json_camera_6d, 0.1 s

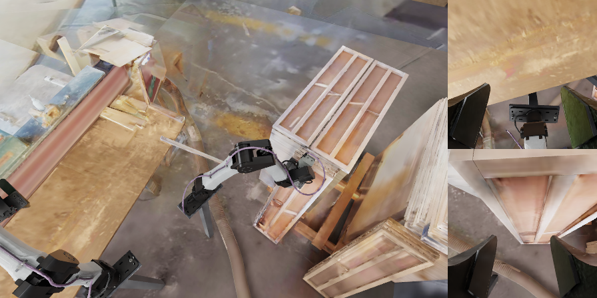R 351 127 1212, 48 -20 86, 76 59 -28, 66. L -653 202 752, -36 14 92, 69 -63 37, 87. Camera 1060, 0 -50 -86
{"right": {"position": [0.351, 0.127, 1.212], "rotation": [0.445, -0.783, -0.434, 0.758, 0.588, -0.283], "gripper": 0.066}, "left": {"position": [-0.653, 0.202, 0.752], "rotation": [-0.630, -0.766, -0.127, 0.689, -0.626, 0.365], "gripper": 0.087}}

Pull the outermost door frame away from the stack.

{"right": {"position": [0.371, 0.136, 1.210], "rotation": [0.388, -0.787, -0.479, 0.770, 0.563, -0.300], "gripper": 0.066}, "left": {"position": [-0.653, 0.202, 0.752], "rotation": [-0.630, -0.766, -0.127, 0.689, -0.626, 0.365], "gripper": 0.087}}
